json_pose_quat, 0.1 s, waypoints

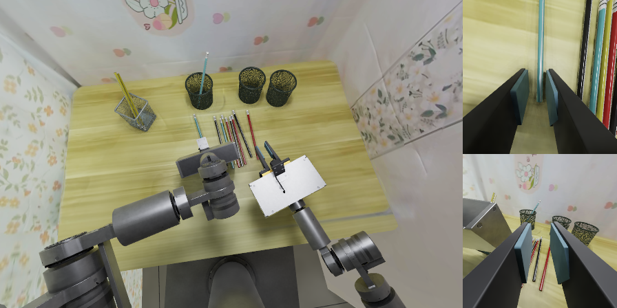R 415 -73 151, 90 41 -13, 42 -90 14, 19. L 443 84 26, 38 13 -92, 32 -95 0, 19. Camera 251 28 640, 30 -4 -95, -2 -100 3
{"right": {"position": [0.415, -0.073, 0.151], "rotation": [0.094, -0.723, -0.209, -0.652], "gripper": 0.019}, "left": {"position": [0.443, 0.084, 0.026], "rotation": [0.032, -0.965, -0.161, -0.203], "gripper": 0.019}}

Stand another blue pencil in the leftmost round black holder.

{"right": {"position": [0.416, -0.073, 0.151], "rotation": [0.096, -0.720, -0.213, -0.653]}, "left": {"position": [0.443, 0.081, 0.024], "rotation": [0.028, -0.965, -0.159, -0.205]}}
